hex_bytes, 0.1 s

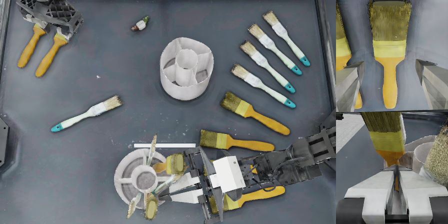R -6 710 29, -96 13 -26, -26 0 96, 0. L -282 779 433, -6 99 -13, 90 -1 -43, 57. Camera 822, 0 96 28, 100 0 0

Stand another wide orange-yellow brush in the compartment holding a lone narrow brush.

801806803800800800FFF82680083C80080080011A
